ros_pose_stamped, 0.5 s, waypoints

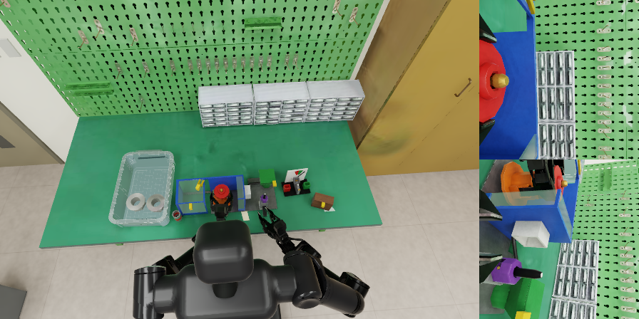R 385 -182 115, 89 42 -18, 43 -90 4, 36. L 517 17 125, 100 -5 1, -5 -100 -1, 79. Camera -109 -39 1425, 53 -3 -85, -8 -100 -1
right_pose: {position: {x: 0.3847, y: -0.1823, z: 0.1153}, orientation: {x: -0.745, y: -0.181, z: -0.628, w: 0.129}}
right_gripper: {position: 0.0363}
left_pose: {position: {x: 0.5168, y: 0.0172, z: 0.1254}, orientation: {x: 0.702, y: -0.021, z: 0.711, w: 0.015}}
left_gripper: {position: 0.0786}

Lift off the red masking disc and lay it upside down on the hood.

right_pose: {position: {x: 0.4302, y: -0.1620, z: 0.2386}, orientation: {x: -0.675, y: -0.443, z: -0.507, w: 0.301}}
right_gripper: {position: 0.0356}
left_pose: {position: {x: 0.5162, y: 0.0194, z: 0.1942}, orientation: {x: 0.710, y: -0.049, z: 0.702, w: 0.014}}
left_gripper: {position: 0.0628}
